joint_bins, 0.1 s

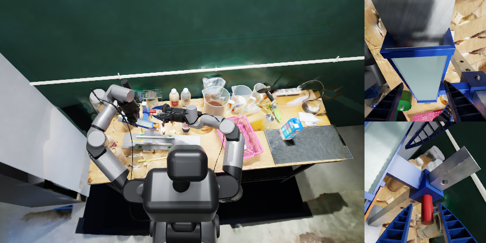R joints -102 -38 99 -76 139 9 102, 530 178 276, 35 88 -32, 72 -4 69, 41. L joints -111 71 -87 -68 118 97 -21, 437 267 311, -2 -10 -99, 100 -5 -1, 66. Camera -181 -18 1344, 51 1 -86, -1 -100 -2

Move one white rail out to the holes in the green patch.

127 124 128 123 127 126 128 149 126 128 128 129 128 130 128 85
